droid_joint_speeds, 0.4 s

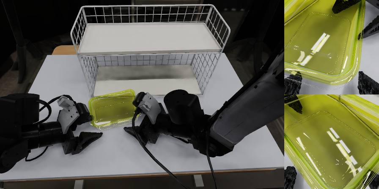R joints 52 112 29 54 -9 -4, 242 35 12, 42 77 -47, 88 -48 0, 78. L joints -10 80 6 31 42 31, 217 153 21, 41 -76 -51, -87 -49 3, 65. Camera -18 31 464, 62 -5 -78, -5 -100 2

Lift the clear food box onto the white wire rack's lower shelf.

[-0.03, -0.30, -0.37, -0.11, 0.12, 0.04, 0.17, -0.72, 0.20, 0.04, 0.44, -0.65, -0.52, 0.31]
